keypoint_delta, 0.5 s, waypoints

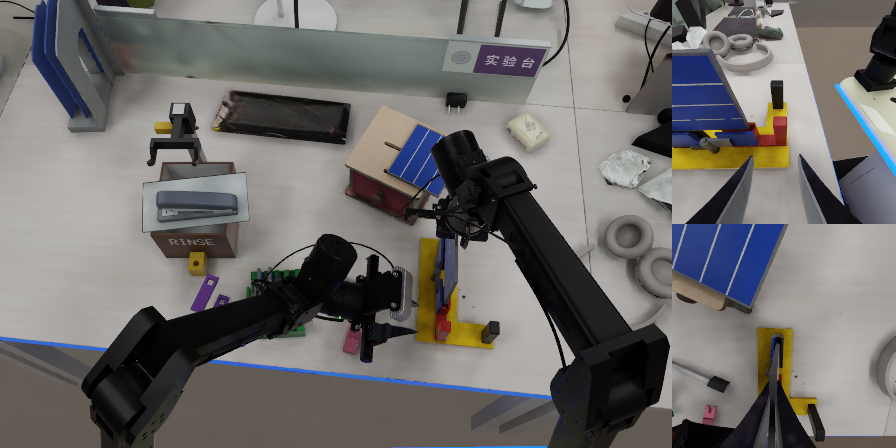R 187 814 394, 3 97 24, 99 -1 -11, 5. L 113 871 265, 89 45 -9, -10 0 -99, 42. Camera 953, -1 90 44, 100 1 0

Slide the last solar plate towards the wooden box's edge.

R500524501505500501495500503 L500502499499500492501500501
